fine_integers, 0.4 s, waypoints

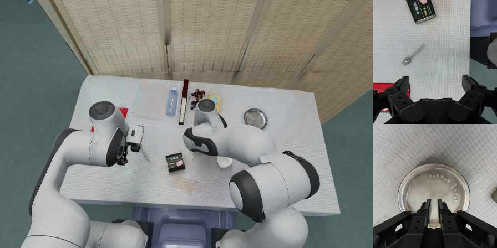R 501 -53 72, -1 0 -100, -72 69 0, 12. L 325 248 295, -3 0 -100, -100 2 3, 85. Camera 67 6 1162, 42 2 -91, 8 -100 2
50092,-5338,7174,12323,-28817,-33,1204,32493,24802,29453,21795,-22258,-342,8489

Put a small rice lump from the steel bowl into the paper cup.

47978,-7551,4334,12265,-28884,76,1247,32493,24802,29453,21795,-22258,-342,8489
